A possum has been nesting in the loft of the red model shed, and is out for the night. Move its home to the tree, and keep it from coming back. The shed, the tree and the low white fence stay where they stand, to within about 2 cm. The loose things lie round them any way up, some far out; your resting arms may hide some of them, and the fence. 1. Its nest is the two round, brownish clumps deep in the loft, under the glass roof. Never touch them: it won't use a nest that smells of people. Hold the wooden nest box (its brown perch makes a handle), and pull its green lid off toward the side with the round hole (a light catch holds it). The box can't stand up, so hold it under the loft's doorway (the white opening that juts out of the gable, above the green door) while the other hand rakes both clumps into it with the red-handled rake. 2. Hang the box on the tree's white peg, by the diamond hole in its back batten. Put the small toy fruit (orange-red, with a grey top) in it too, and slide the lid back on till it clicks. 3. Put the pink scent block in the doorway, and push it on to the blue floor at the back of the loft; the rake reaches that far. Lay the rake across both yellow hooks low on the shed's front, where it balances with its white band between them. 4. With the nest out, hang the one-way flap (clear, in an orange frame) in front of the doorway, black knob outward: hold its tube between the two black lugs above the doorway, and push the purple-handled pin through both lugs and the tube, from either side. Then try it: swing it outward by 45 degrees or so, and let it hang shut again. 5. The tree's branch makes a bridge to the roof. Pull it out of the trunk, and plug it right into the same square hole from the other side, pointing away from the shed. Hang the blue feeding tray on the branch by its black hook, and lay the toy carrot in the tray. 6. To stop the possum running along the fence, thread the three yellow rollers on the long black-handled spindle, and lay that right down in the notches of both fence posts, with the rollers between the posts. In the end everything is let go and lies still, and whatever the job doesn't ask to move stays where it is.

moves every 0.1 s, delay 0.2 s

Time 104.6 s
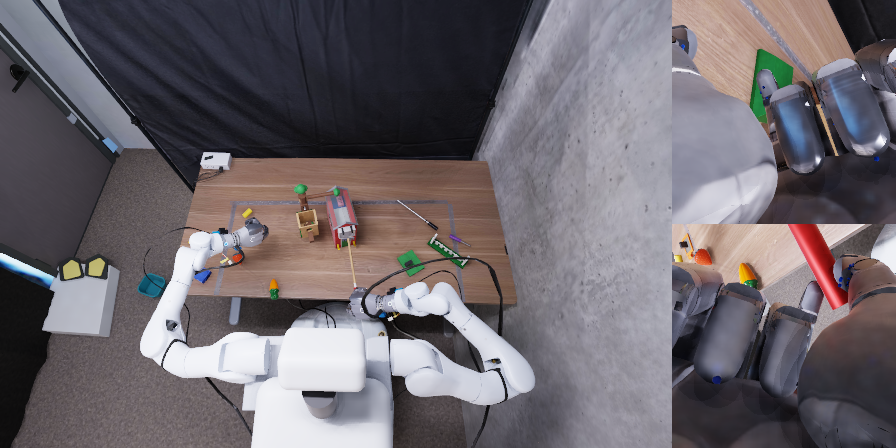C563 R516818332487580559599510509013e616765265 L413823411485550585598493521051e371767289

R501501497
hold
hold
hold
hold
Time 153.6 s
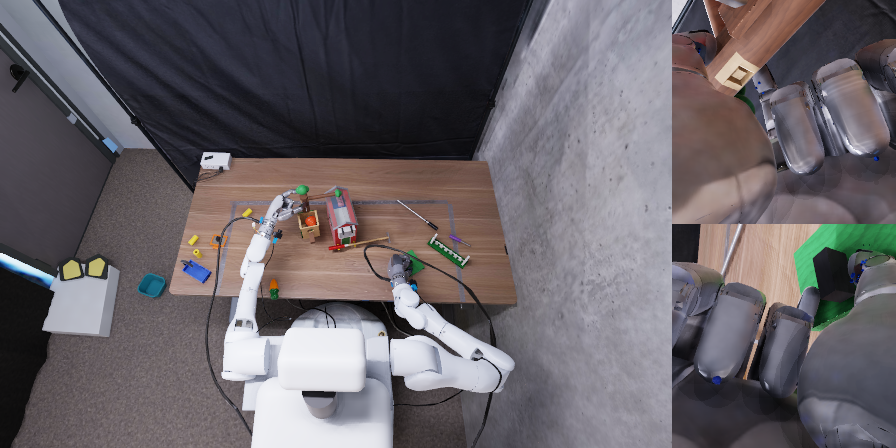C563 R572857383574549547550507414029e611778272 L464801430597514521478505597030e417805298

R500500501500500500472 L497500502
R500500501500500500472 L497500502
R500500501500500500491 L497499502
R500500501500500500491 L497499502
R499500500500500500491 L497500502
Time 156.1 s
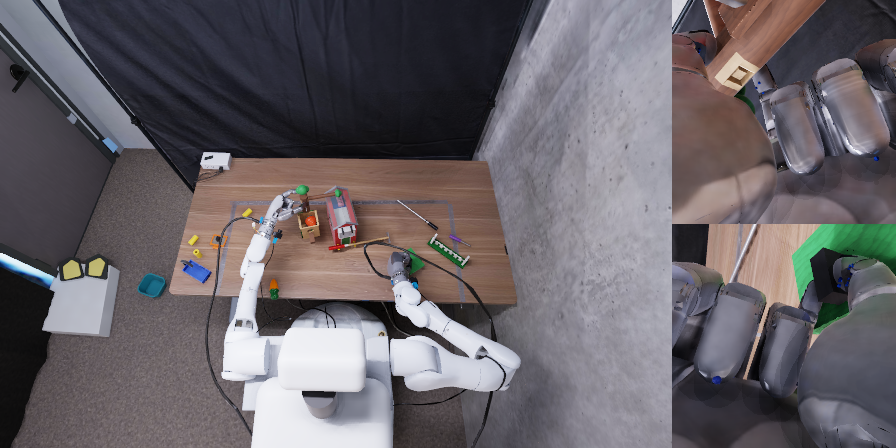C563 R570848383571550549553508415011e614772273 L464801430597514521478505597030e417805298

R466479496502486504491e504488493 L497500502
R472483496501488504491 L497499502
R472483497501488503491 L497499502
R471482497502487503491e501494495 L497500502
R471483497501488503491e499501491 L497500502
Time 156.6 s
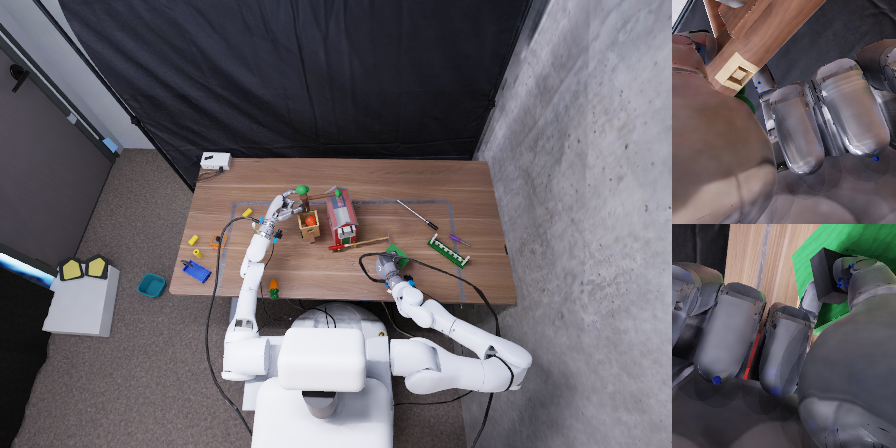C563 R553838382554553566571514431011e617763273 L464801430597514521478505597030e417805298

R473483497501489504491 L497499502
R470480499502488504491 L497499502
R471482498502488503491e499504496 L497500502
R471483498502488503491e497510494 L497500502
R470481499502488504491 L497499502
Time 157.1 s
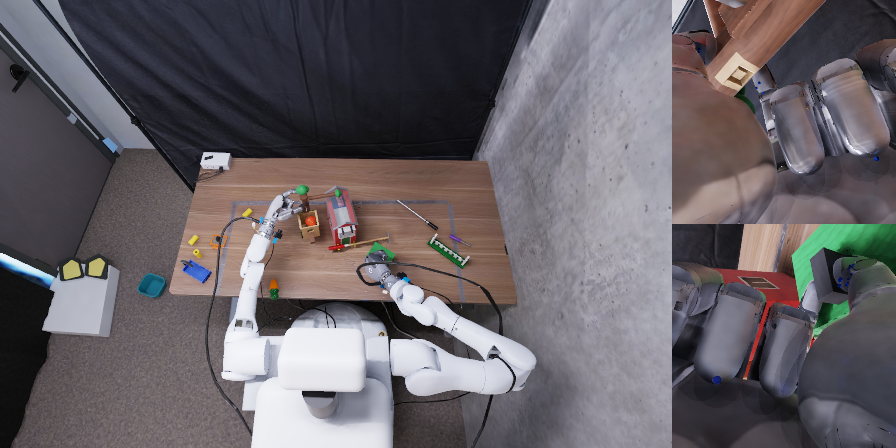C563 R538830380535554576583520448011e618761272 L464801430597514521478505597030e417805298

R472481499502488504491 L497499502
R471480499502488504491e496512501 L497500502
R470481499502487503491e494517502 L497500502
R471480500502488504491 L497499502
R471479501502489504491 L497499502
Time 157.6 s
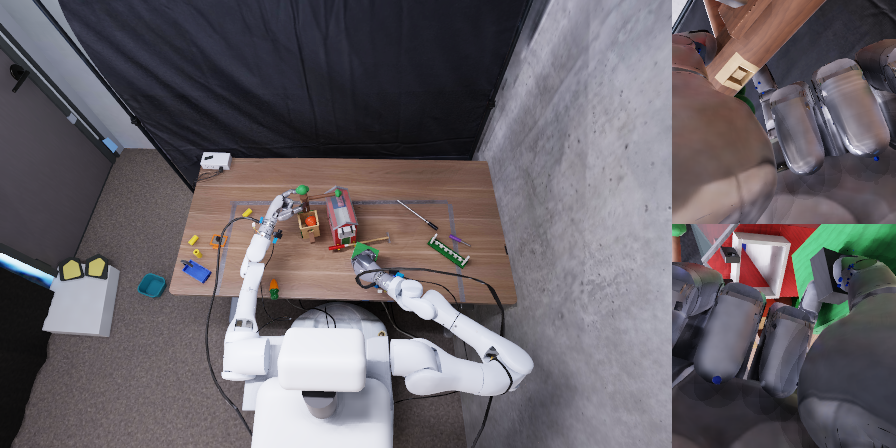C563 R523822378514555583591526468011e616765272 L464801430597514521478505597030e417805298

R469480499502488504491 L497500502
R470481499502488503491e494515514 L497500502
R470482500502488503491e492518517 L497499502
R468481502502488503491 L497499502
R471483503502489502491 L497500502
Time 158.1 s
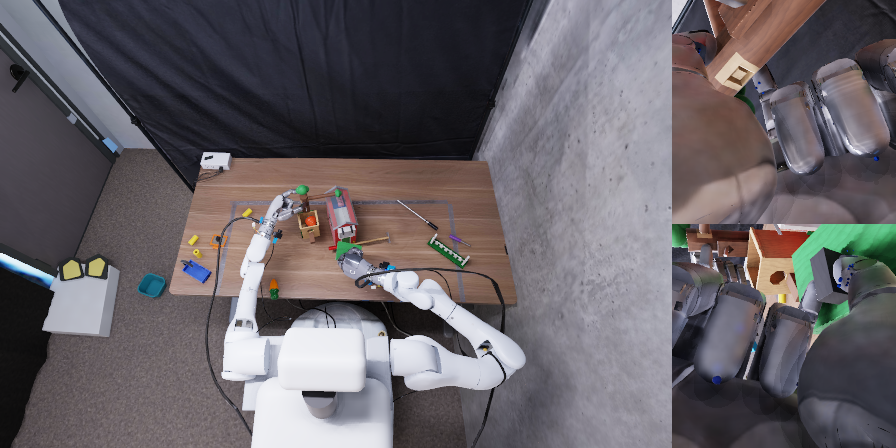C563 R508814376493553584594532488011e614770278 L464801430597514521478505597030e417805298

R469487506502491500491 L497500502
R466491509503493497491 L497499502
R469492509503495497491 L497499502
R469496511503497494491 L497500502
R469502515503499491491 L497500502
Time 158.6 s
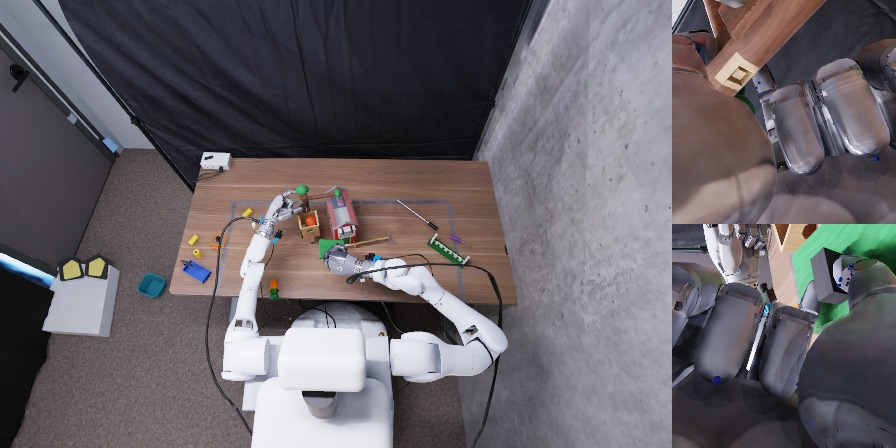C563 R492809378480551584595531504011e607779292 L464801430597514521478505597030e417805298

R468501515503499491491 L497499502
R479499509502499495491 L497499502
R483500508501499495491 L497500502
R485504510501500494491 L497500502
R484502510502500495491 L497499502
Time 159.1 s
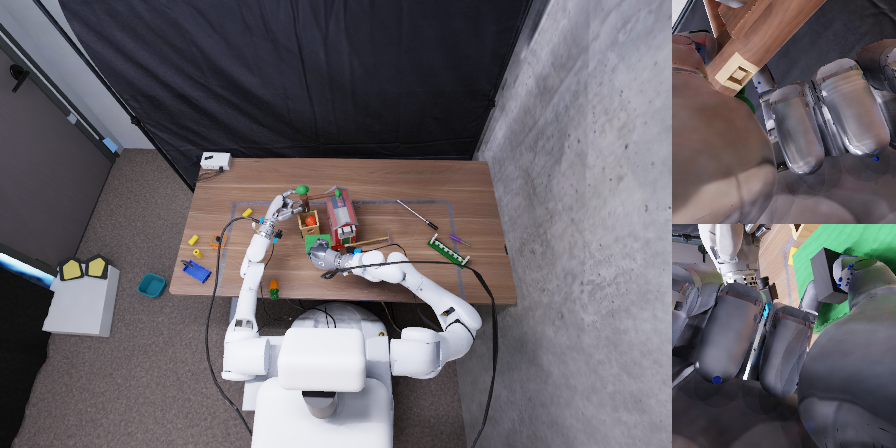C563 R480810384485550585598519506011e595787308 L464801430597514521478505597030e417805298

R488502508501501496491 L497499502
R490502506501501497491 L497500502
R491501505501500497491 L497500502
R493502504 L497499502
R494501504500500498491 L497499502
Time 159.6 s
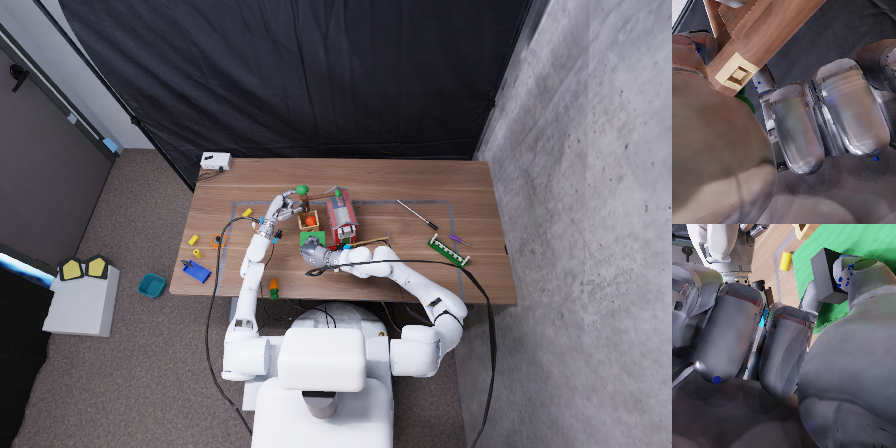C563 R473811387490550586599511506011e586789316 L464801430597514521478505597030e417805298

R494502505501501498491 L497500502
R493501505501501498491 L497500502
R496501502 L497499502
L497499502
L497500502
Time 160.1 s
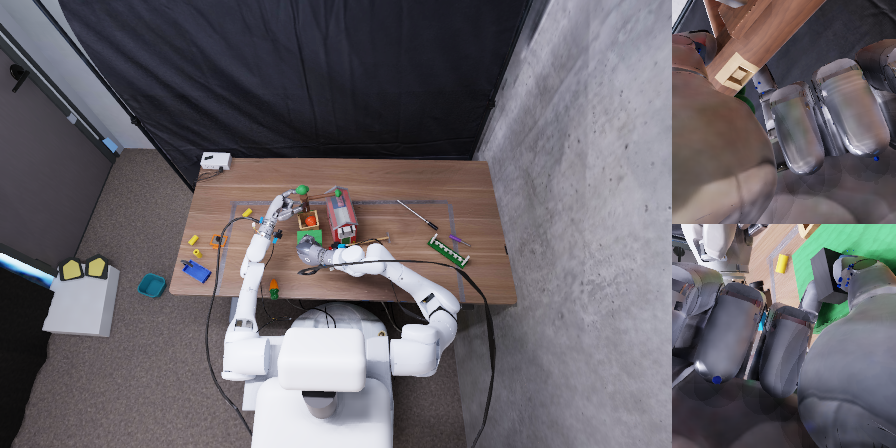C563 R470812389492549587600507505011e582789320 L464801430597514521478505597030e417805298

L497500502
L497499502
L497499502
L497500502
L497500502
L497499502
L497499502
L497500502
L497500502
L497499502
R500500502 L497499502
R499500503501501499491 L497500502
R498499505 L497500502
R496499505501501500491 L497499502
R497500507 L497499502
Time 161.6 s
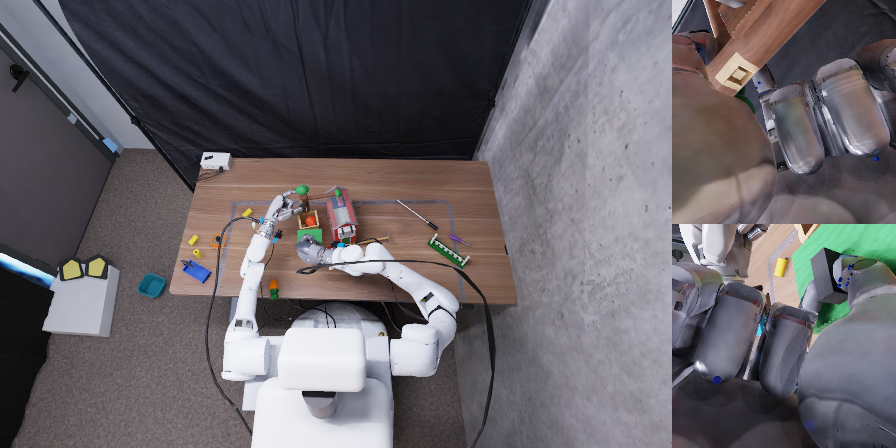C563 R470812390494549587600506504011e581789320 L464801430597514521478505597030e417805298

R497500506 L497500502
R499500504 L497500502
R500499503 L497499502
R501500501 L497499502
R503500502 L497500502
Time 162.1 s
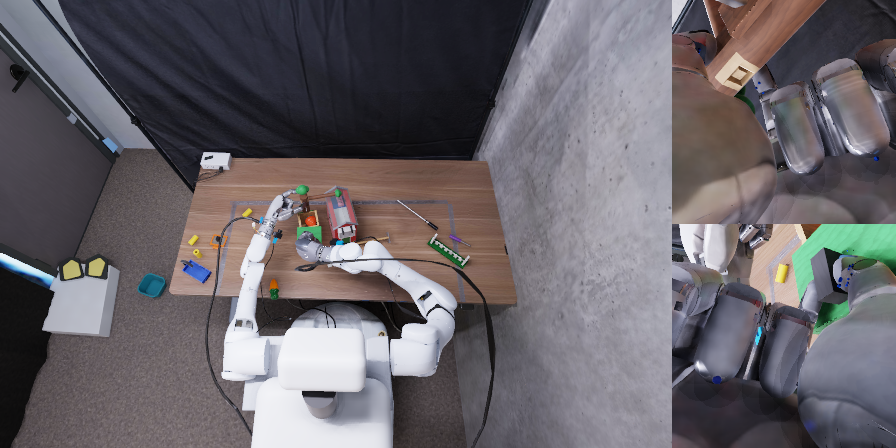C563 R470812393494548588600506503011e580789322 L464801430597514521478505597030e417805298

R503500501501499500491 L497500502
R502501501 L497499502
R502501501500498500491 L497499502
R502501500500497500491 L497500502
R503500502500496500491 L497500502
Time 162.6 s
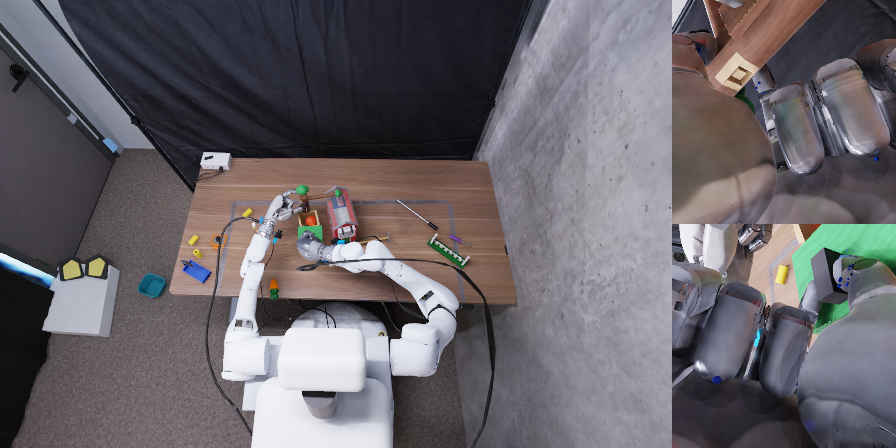C563 R471812394493548588600506504011e581788321 L464801430597514521478505597030e417805298

R503500503500496500491 L497499502
R503500503500496500491 L497499502
R503500503500496500491 L497500502
R503500502500496500491 L497500502
R503500503500496500491 L497499502
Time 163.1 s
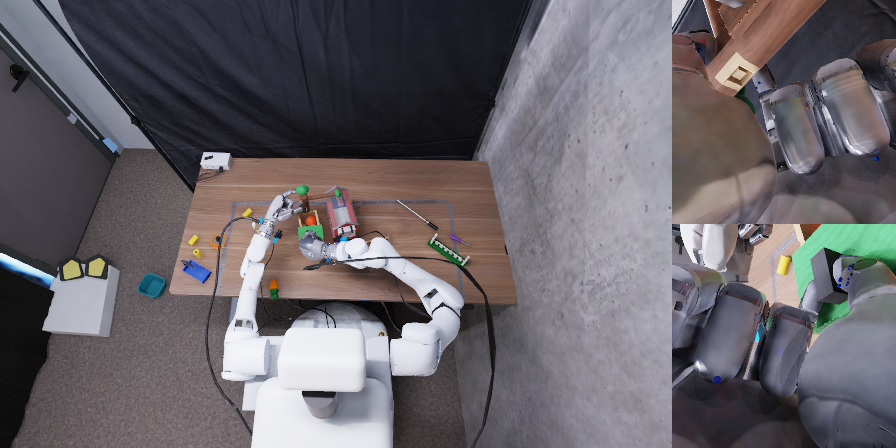C563 R472812394487548587599506511011e584785322 L464801430597514521478505597030e417805298

R503500503500496500491 L497499502
R504500503500496499491 L497500502
R504500503500496499491 L497500502
R503500503501496500491 L497499502
R503501503501496500491 L497499502
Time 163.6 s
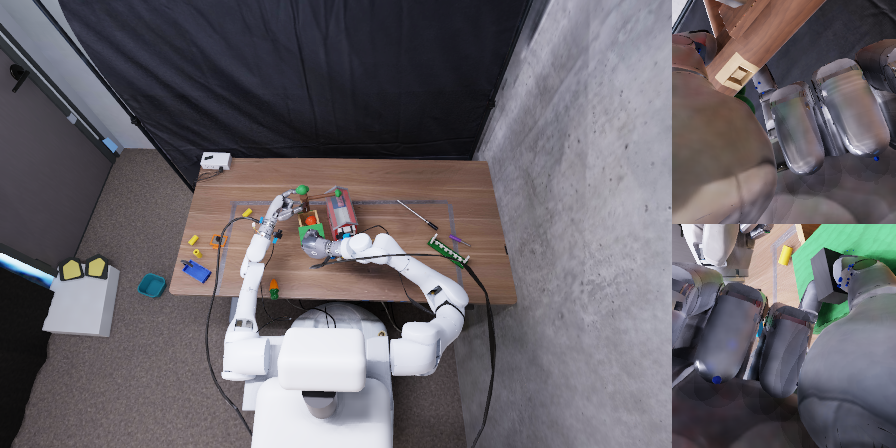C563 R473812395481548585598506519011e587782323 L464801430597514521478505597030e417805298

R503501503500496500491 L497500502
R503500503500497500491 L497500502
R502500503500498500491 L497499502
R500500504 L497499502
R498500505 L497500502
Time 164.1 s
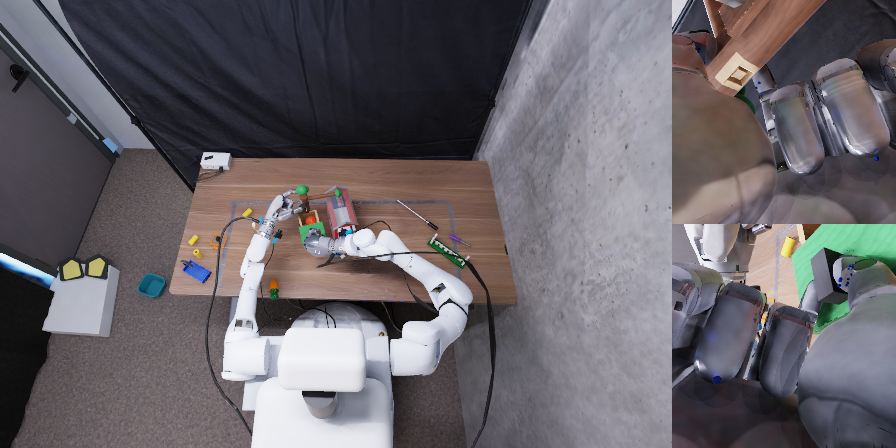C563 R474812396475548584597506525011e589779324 L464801430597514521478505597030e417805298

R497500506 L497500502
R496500505 L497499502
R497500502 L497499502
R498500500 L497500502
R498500499 L497500502
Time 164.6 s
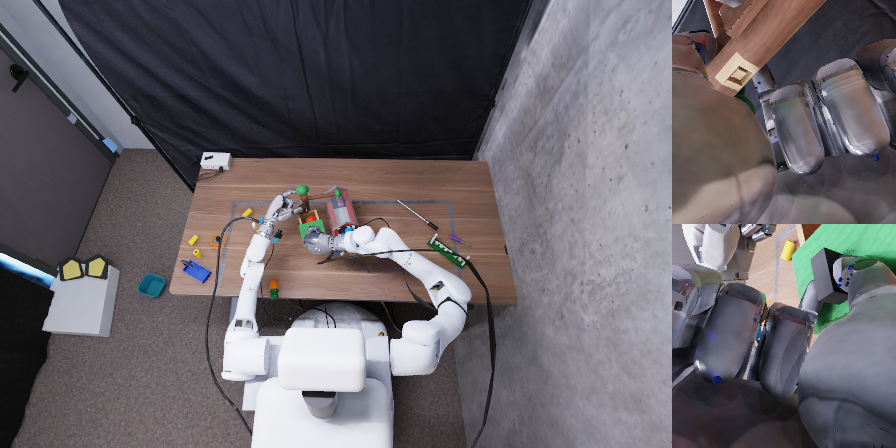C563 R474812399475548584597506525011e588778326 L464801430597514521478505597030e417805298

R498500499 L497499502
R498500499 L497499502
L497500502
L497500502
L497499502
L497499502
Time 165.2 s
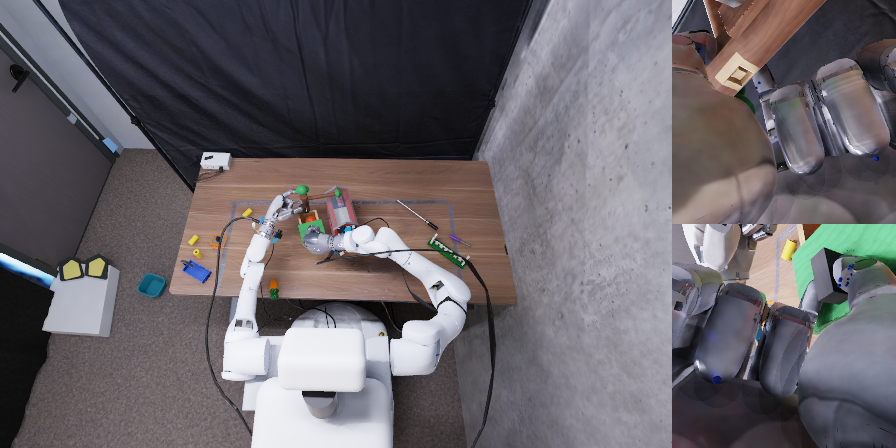C563 R473812399475548584597506525011e588778326 L464801430597514521478505597030e417805298

L497500502
L497500502
L497499502
L497499502
R500500501 L497500502
R499500502 L497500502
R497500505500502499491 L497499502
R495500508500503499491 L497499502
R494500509500504500491 L497500502
R495501510500504500491 L497500502
R496501510 L497499502
R497501510500502500491 L497499502
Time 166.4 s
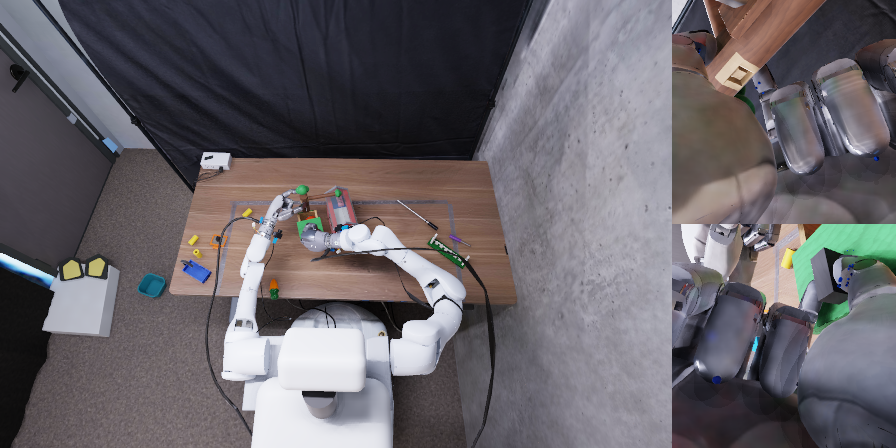C563 R471812402479548585598506521011e585779328 L464801430597514521478505597030e417805298

R498500510 L497500502
R498500509 L497500502
R498500509 L497499502
R498500509 L497499502
R499501509 L497500502
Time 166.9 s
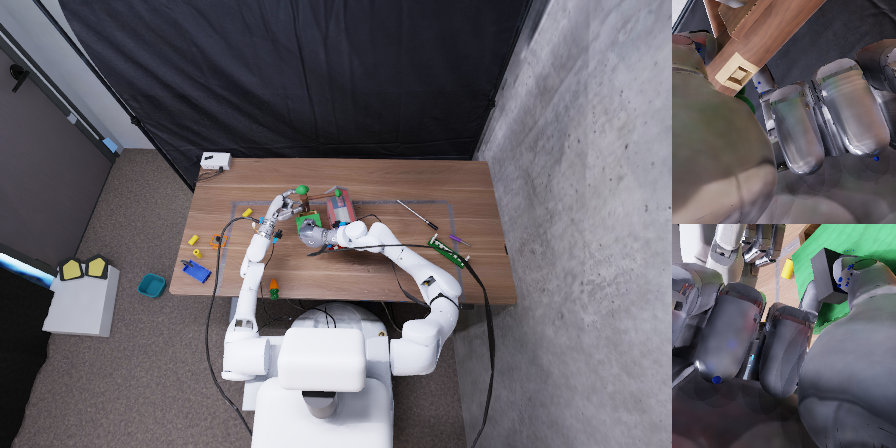C563 R470812407481548586598506519011e582779330 L464801430597514521478505597030e417805298

R499501509 L497500502
R499501508 L497500502
R499501507 L497500502
R499501506 L497500502
R499501506 L497500502
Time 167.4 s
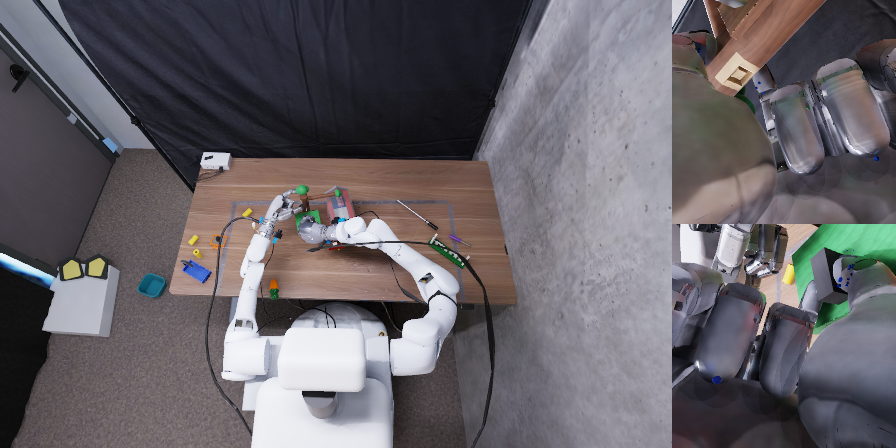C563 R469812411480548586598506519011e580778332 L464801430597514521478505597030e417805298

R500501505 L498500502
R501501504 L498500501
R501501503
R501501503
R501501503
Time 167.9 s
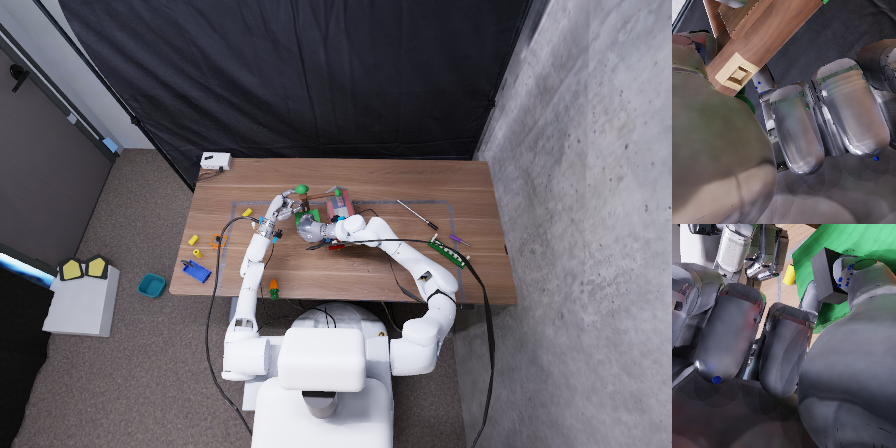C563 R468812412480548585598506520011e579778333 L464801430597514522478505597030e417805298

R501501503
R501501503
R501501503
R501501503
R501501503
R501501503
R501501503
R501501503
R501501503
R501501502
hold
R501500501
R501500501500500500505 L499500501500500500514
L499500501500500500511
R501501501500500500514 L499500501500500500529
R501500502500501500505 L501499500500500500519
R501500501500501500510 L499500497500501500510
R500501499500500500510 L495500494
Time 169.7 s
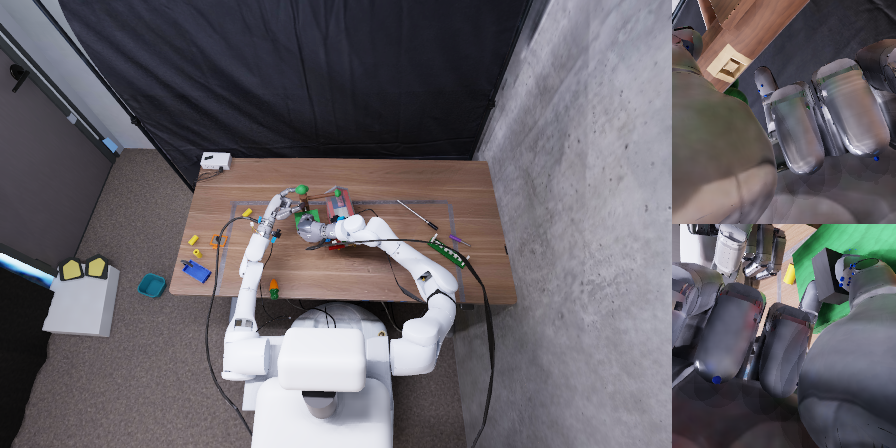C563 R468812412480548585598506520015e579778333 L462801431596513523476506597049e416805298

R501497496500499500509 L483501488
R502493494 L476502482
R505487491500500500510 L470504480
R507482490500501500508 L469506481
R507482490 L471507484
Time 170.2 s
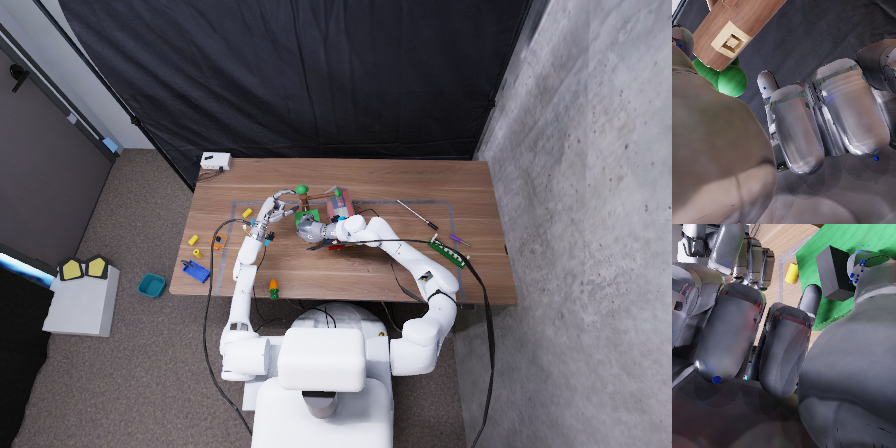C563 R469810410480548585598506520029e580778333 L454800427597513522477506597055e413804295

R511482490499503502505 L470508486
R514483489498506503505 L468509487
R516483488498506503500 L465510488
R511489492499504502500 L478508492
R514489493498506503500 L478507492
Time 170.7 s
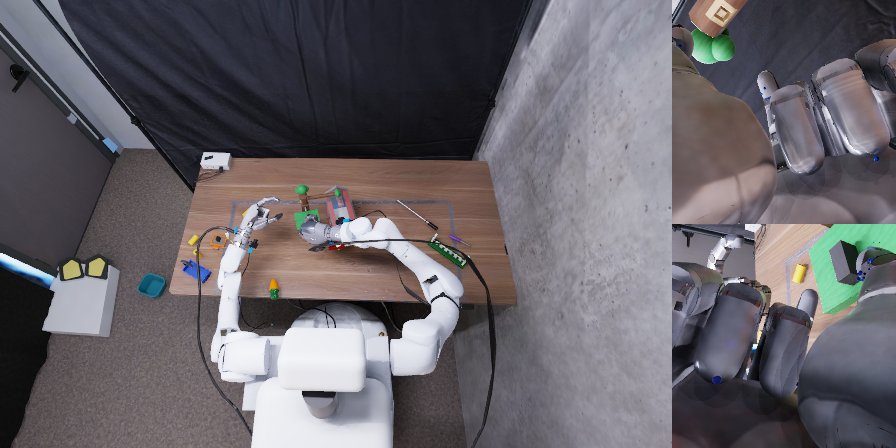C563 R473802404482550585598509515038e583778330 L438802420597513522477505597055e407803291

R518488489495508505500 L473507488
R521485488495510506500e516504483 L465509488
R516491494498507503500e513501488 L478507492
R516491494498507503500 L478506493
R519490489496509505500 L473506490
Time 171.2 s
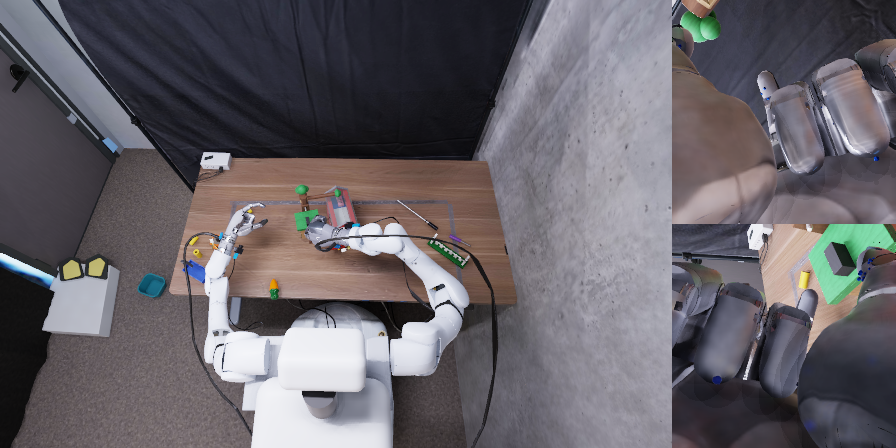C563 R480796399489554583598517502038e588781324 L424805416597513522477506597055e402801291

R522487489496510506500 L464508489
R515493493498507503500 L477505493
R521494494497509504500 L492502498
R530494490494513507500
R524496494496510505500 L502501500
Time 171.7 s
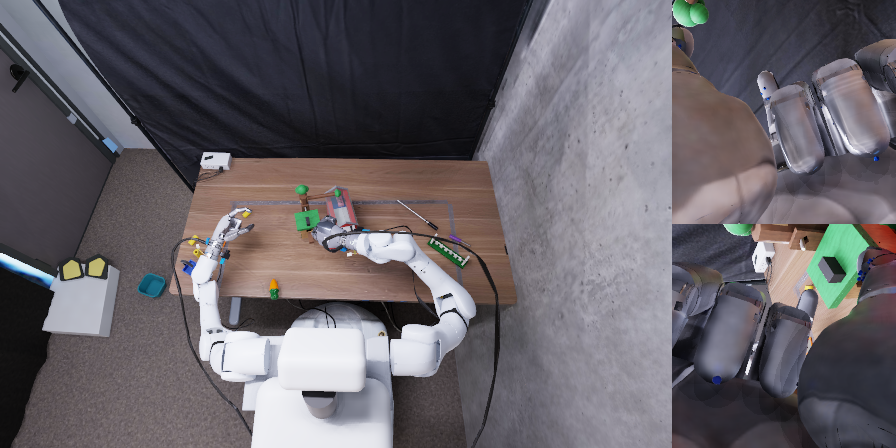C563 R488791394496558581596524488038e593783316 L412807412597513523476506597055e399799292

R525501496496510505500 L502501500
R531503496495513506500 L503501499
R526504498496510504500 L503501499
R525507499496510504500 L502501499
R531510501496513506500
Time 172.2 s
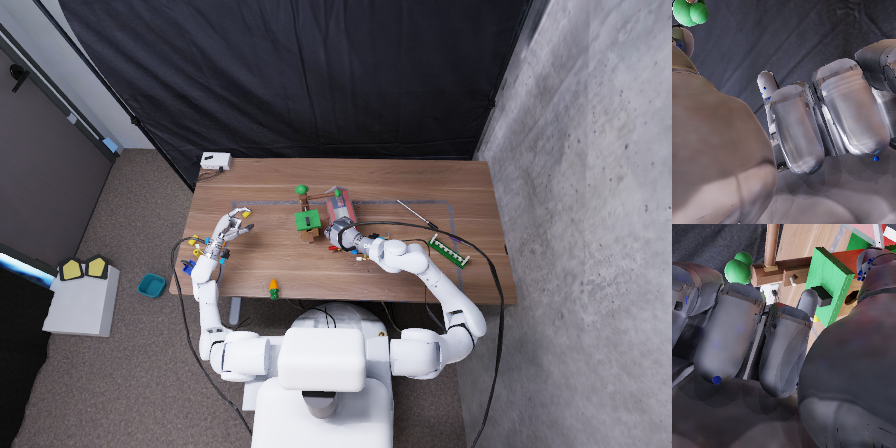C563 R501790392505565576589532467038e599785304 L412807412597513522477506597055e399799293

R528511500496511504500
R528513500495510504500e507501473
R532513503495512505500
R530514502496511505500
R530514502496511505500
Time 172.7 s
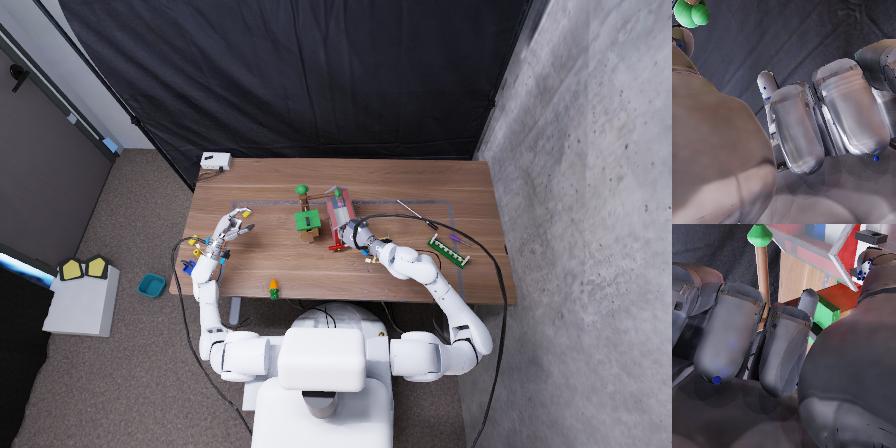C563 R514794393512570570578537449038e601787291 L412807412597513522477505597055e399799293

R532514502495513506500
R529513502496512505500
R530514502495512504505
R533515503495513505505
R530513503496511505500
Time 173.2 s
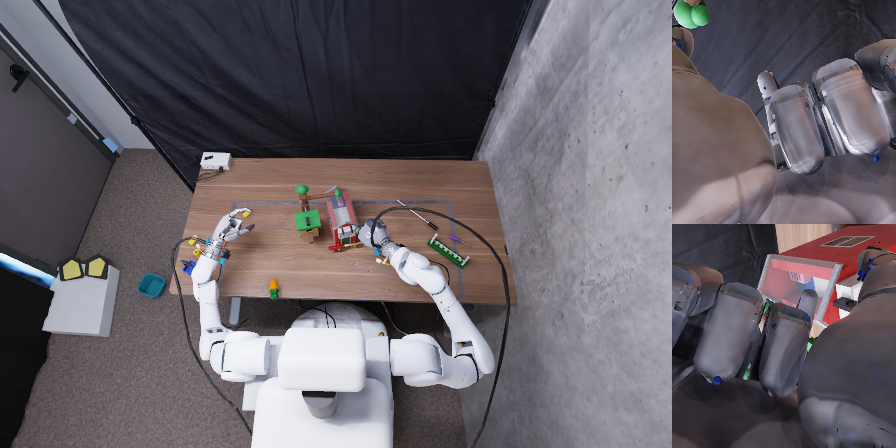C563 R529800394519576562563539433039e601790279 L412807412597513522477506597055e399799293

R530514502496511505500
R532514503495513506500
R529513502495511505500
R529513502496511505500
R533513503496513505500
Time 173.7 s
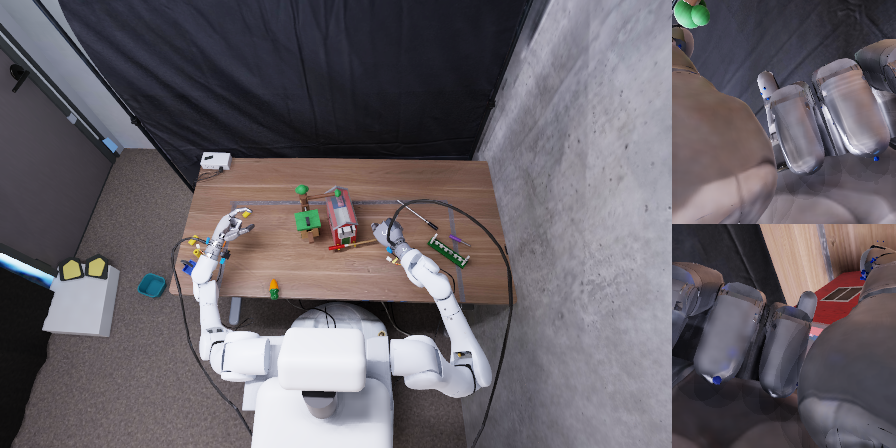C563 R544806396523582552544539419042e598792271 L412807412597513522477506597055e399799293

R530513502495512505500
R529512502495511505500
R532513503495512505500
R529513503496511505500
R529513503496511505500
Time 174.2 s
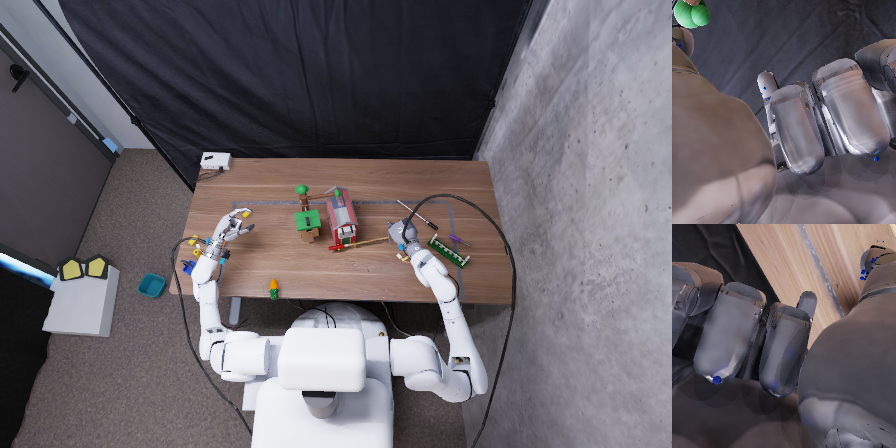C563 R558811397525588541523536410042e596794267 L412807412597513522477506597055e399799293

R532514503495513506500e498501497
R529512503496512505500
R529512502496511504500
R532514502495512505500
R529511503496511505500
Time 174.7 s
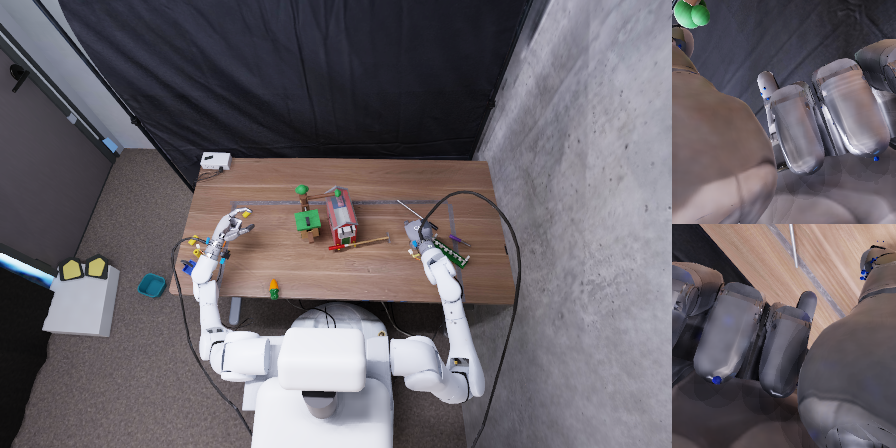C563 R573817399524592530502531405042e594796266 L412807412597513522477506597055e399799293

R528510504497511505500
R531512504496513506500
R529511503496512505500
R528510504496511505500
R531511505496512506500
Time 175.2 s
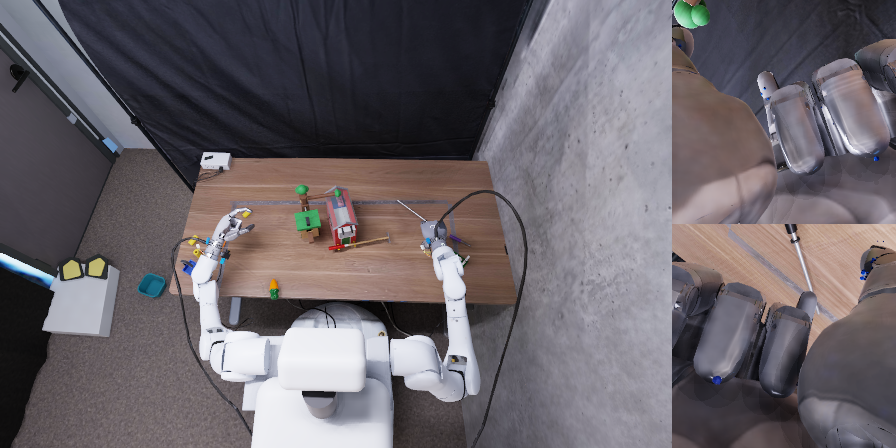C563 R588824400521596518479523405042e592798268 L412807412597513522477506597055e399799293

R529510504496511505500
R529510504496511505500
R531512505496512506500
R528511504497511505500
R526513505497510505500
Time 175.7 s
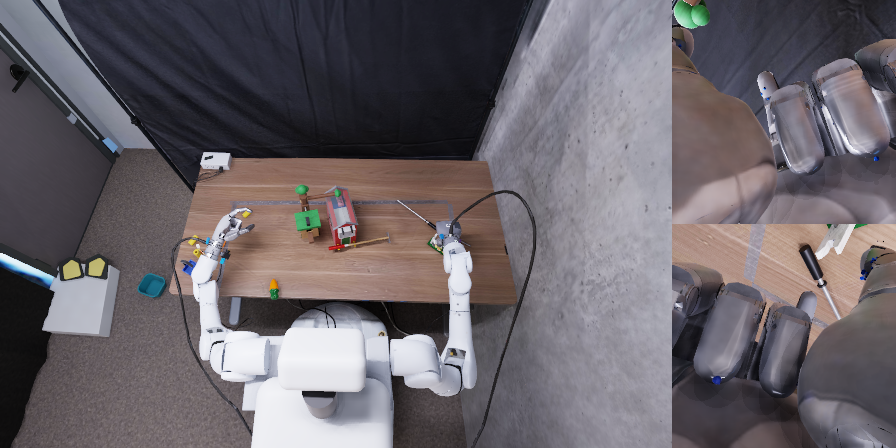C563 R602830401515599508460513410042e591799273 L412807412597513522477506597055e399799293

R528517507497510505500
R526516507498508504500
R523519509499506503500e504497511
R523523511500505503500
R522524510500504503500
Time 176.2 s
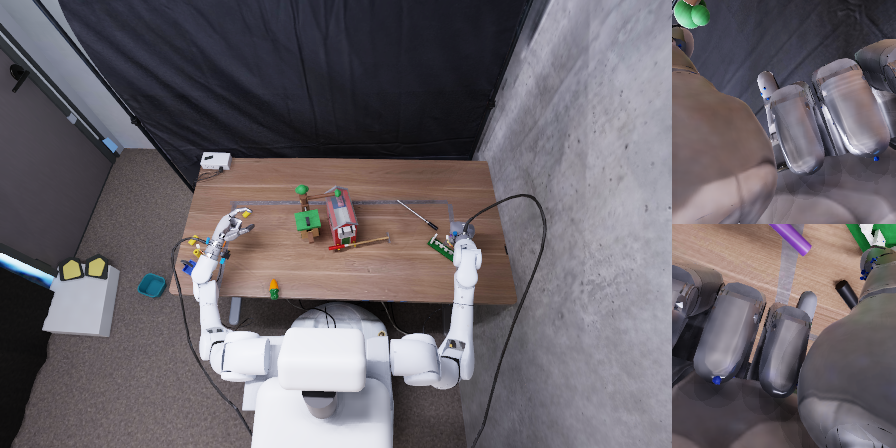C563 R616837404508600502445506417042e590799279 L412807412597513522477506597055e399799293

R513515506500502502500
R510512506500502501505
R510512508500501501505
R510513506
R509510505500501500500
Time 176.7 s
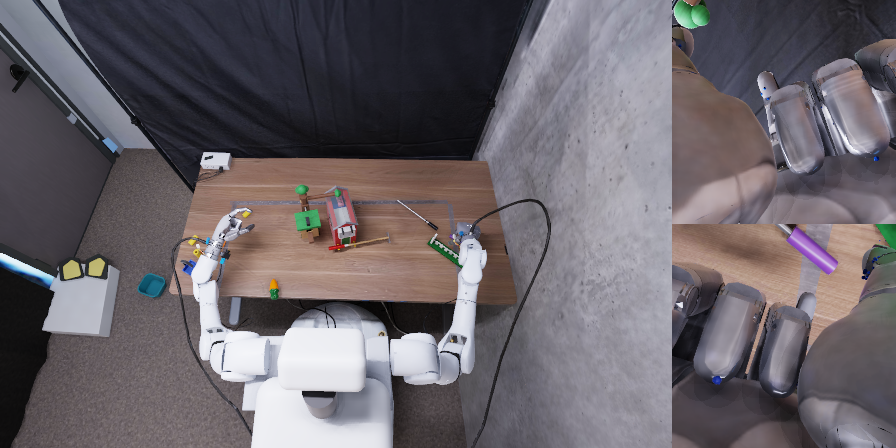C563 R624846408504600502440504420045e591798283 L412807412597513522477506597055e399799293

R506508505
R504506504501501501500
R504505503
R504506503
R504506503
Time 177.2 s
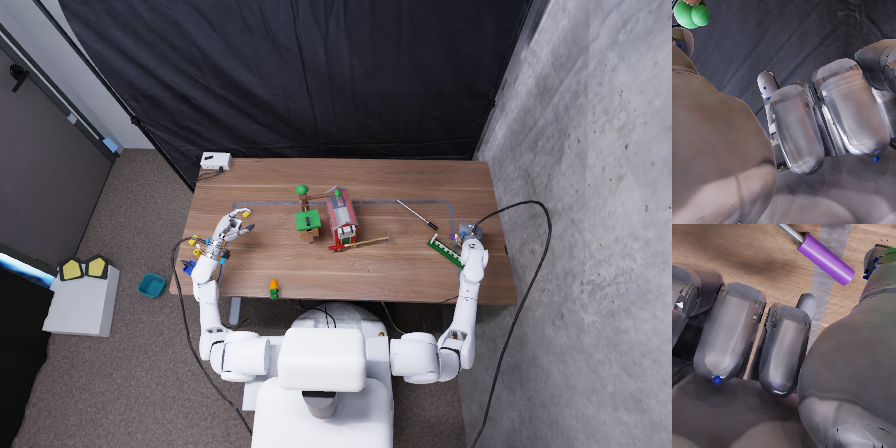C563 R628851410504600503439504421046e591797286 L412807412597513522477506597055e399799293

R504505503
R503502502
hold
hold
hold
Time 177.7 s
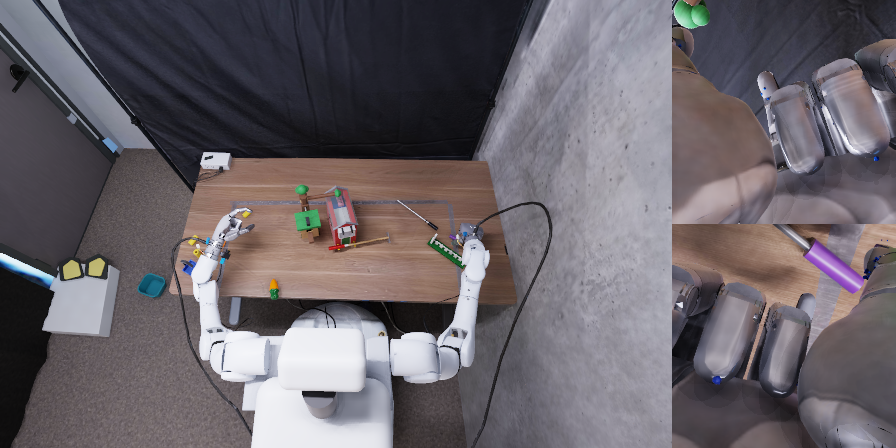C563 R629853411503600503438504421046e591797288 L412807412597513522477506597055e399799293

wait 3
R499503502500500500492
R498505504500500500492
R497510507500499501500
R496513509500498501500
R496511506
R497509505500498500500
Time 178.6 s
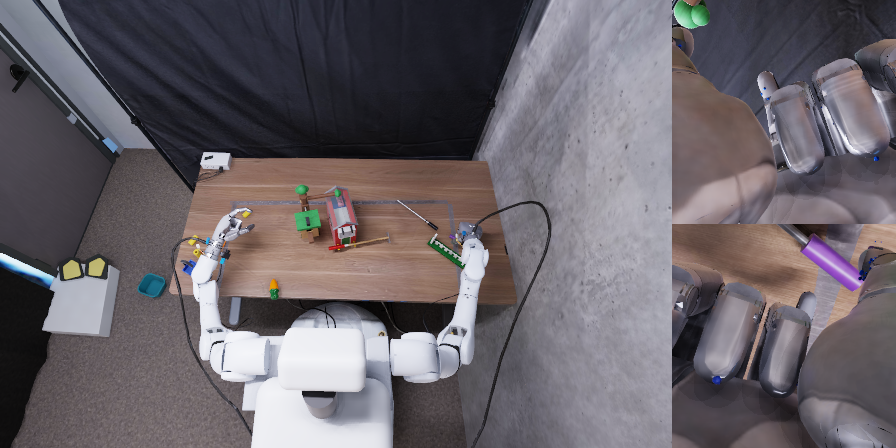C563 R629855413503600503439504421040e591797290 L412807412597513522477506597055e399799293

R497508505
R498508504
R498507504
R498504503
R497505503499499500495
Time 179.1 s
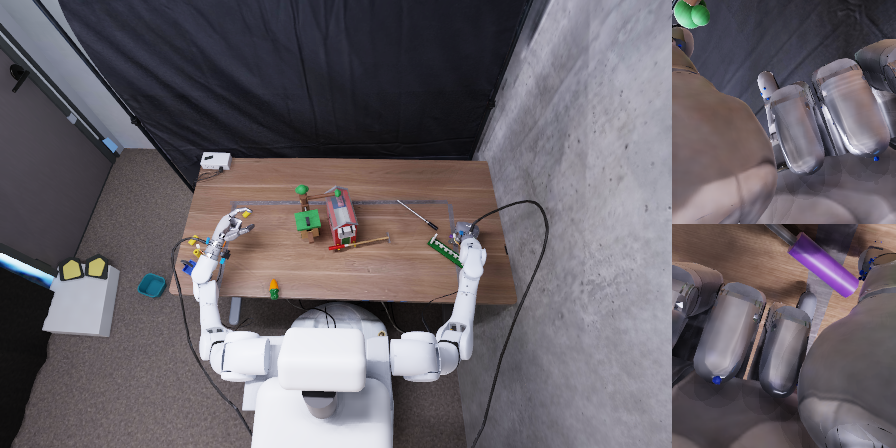C563 R628859416503600504441504419040e591796293 L412807412597513522477506597055e399799293

R497506504500499500495
R497506504
R499504502
R498504500
R498504499499500501465
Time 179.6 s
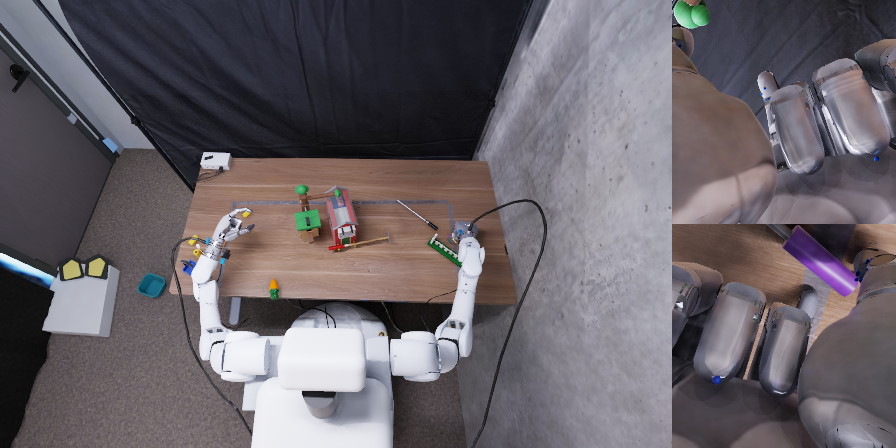C563 R627861418503600504442505419035e590796295 L412807412597513522477506597055e399799293

R498504498499500500465
R498502499499500500491
R498502499500500500492
R499502499500500501492
hold
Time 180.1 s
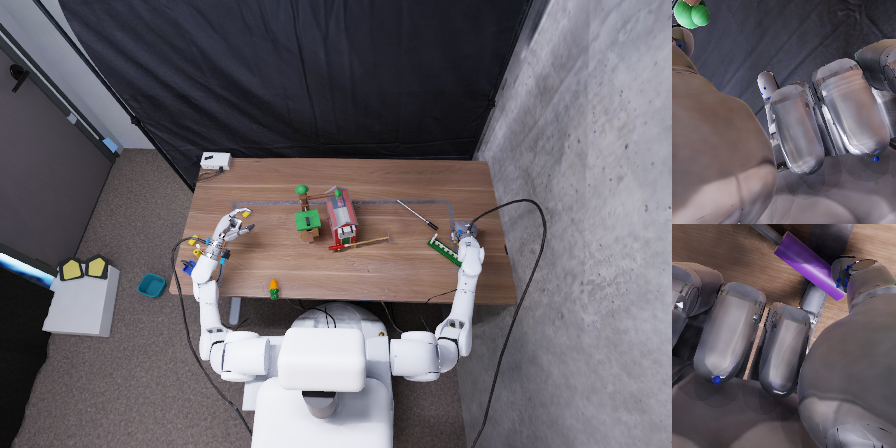C563 R627862418503600504442505419010e590796295 L412807412597513522477506597055e399799293

hold
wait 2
R500495499 L507496498499501500500
R500488499 L514493496499503499500
R500480499500499500492 L524489491498506499500
R501473499501498500492 L530487489497508499500
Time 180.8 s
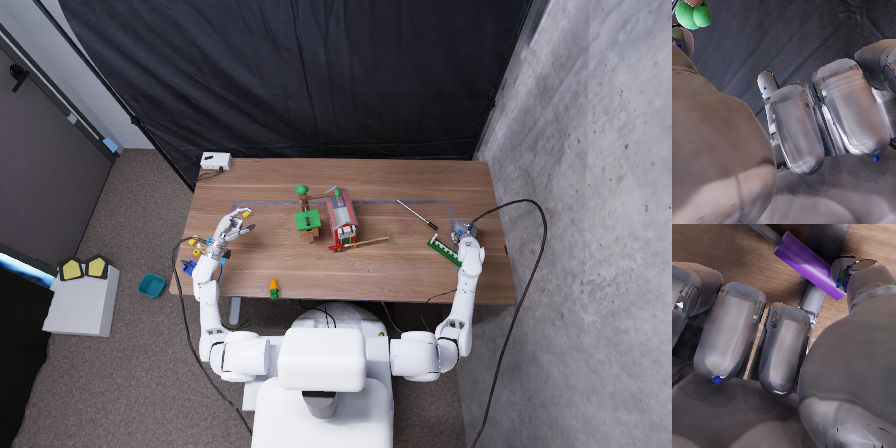C563 R626861417502600503442503419010e591796295 L414807412597513521478506597055e399799291

R502472498501497500492 L532485488497508499500
R499477493501494501492 L532486488497508499500
R497481488500491502492 L533486488497508499500
R498484484500490503492 L534485488497508499500
R501488490500494502492 L523489491499506500500
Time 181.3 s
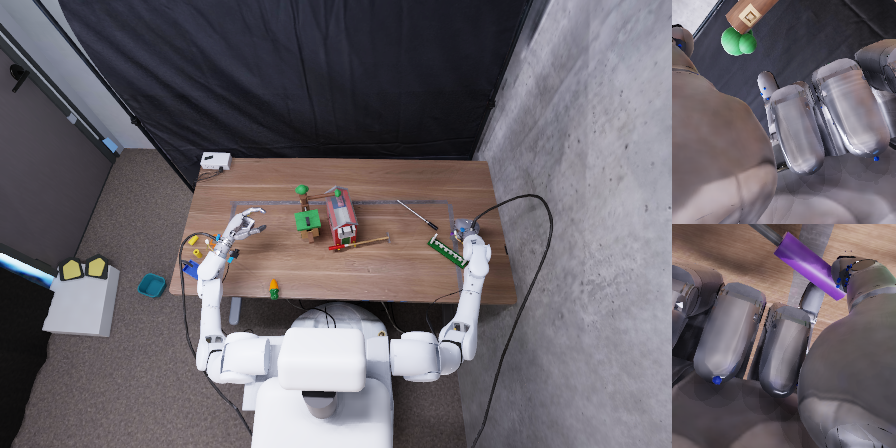C563 R624852415498600502448501415010e593794292 L428800407599511508491512599055e398799284

R501489489500493502492 L523491491499506500496
R496487485500490503492 L528491490497507499500
R498485482500489503492 L535489488497508498500
R500490489500493502492 L524493492498506499500
R500490489499493502492 L524495492498506499500e496497499
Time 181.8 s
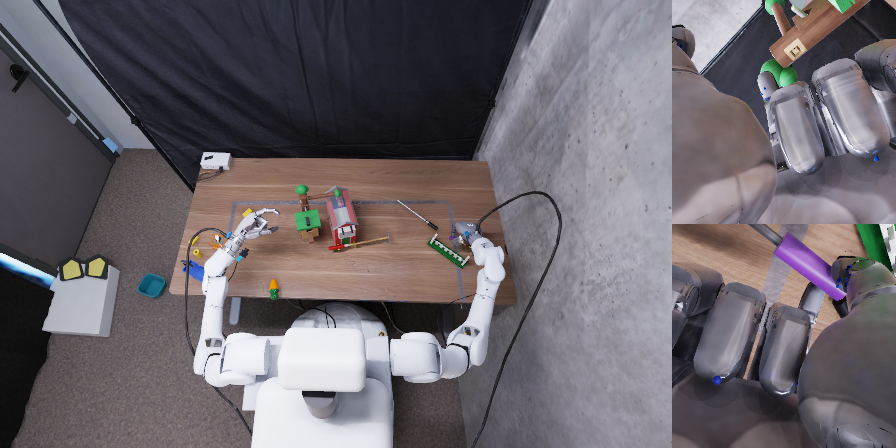C563 R621846407492600501463498407010e599791289 L442794402599509496502516599054e397799281

R495488486499490504492 L529495490497507499500
R496484485500489504492 L537496487497509499500
R500489491500494502492 L524498491498506499500
R499489492500495502492 L523499492498506499500
R493486489500492505492 L529499491498507499500
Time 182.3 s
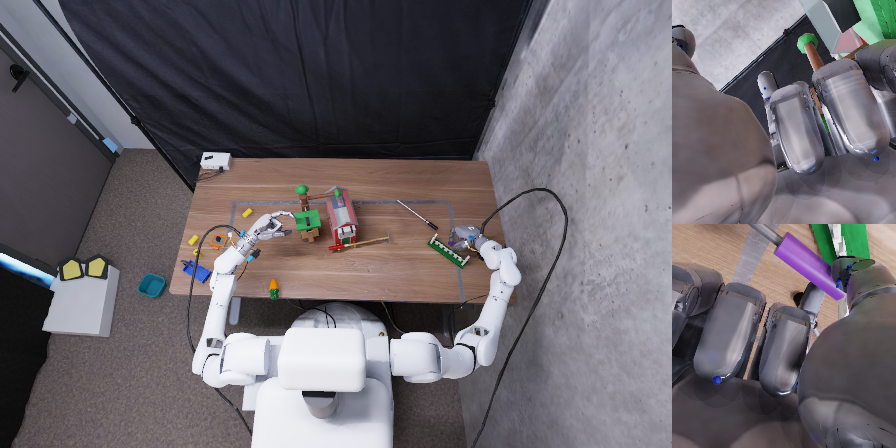C563 R618842400485599497479494403010e603786288 L455792397599507484514520597053e397799281

R492483488500490505492 L537499488497509499500
R497489493500494503492 L525499493498506499500
R495489494500495504492 L525501493498506499500
R490486492500494506492 L530503491498507499500
R489483491500493506492e507489504 L536504488497509498500
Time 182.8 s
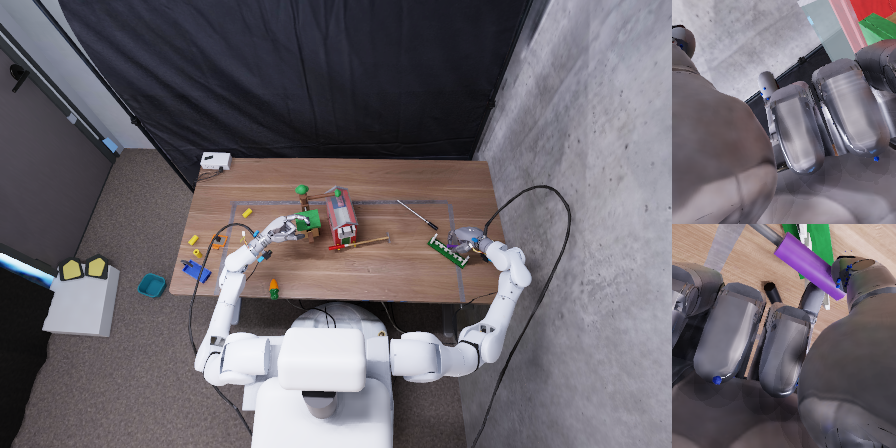C563 R614837394477597494491491401010e606782290 L468793392596504473525524594053e398800282

R493489495500495504492e505491503 L525502492498506498500
R492490494499496504492 L525502493498506499500
R486487493499495507492 L530504491497507499500
R485483493500495508492 L536505489497509498500
R491489496500497505492 L525503492498506499500
